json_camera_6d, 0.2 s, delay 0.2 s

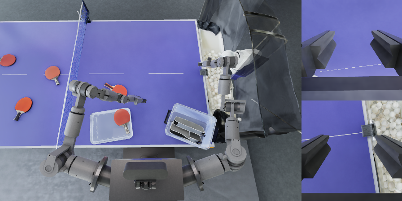R 451 -294 1275, 7 -17 98, 99 11 -5, 61. L -79 -15 1381, 30 -2 95, -89 -37 27, 51. Camera 1448, 0 -34 -94
{"right": {"position": [0.451, -0.294, 1.275], "rotation": [0.104, -0.979, -0.173, 0.992, 0.114, -0.047], "gripper": 0.061}, "left": {"position": [-0.079, -0.015, 1.381], "rotation": [-0.348, 0.928, 0.132, -0.887, -0.372, 0.274], "gripper": 0.051}}

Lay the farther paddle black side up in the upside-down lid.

{"right": {"position": [0.451, -0.294, 1.275], "rotation": [0.104, -0.979, -0.173, 0.992, 0.114, -0.047], "gripper": 0.060}, "left": {"position": [-0.187, -0.066, 1.428], "rotation": [0.077, 0.996, 0.046, -0.990, 0.071, 0.125], "gripper": 0.052}}
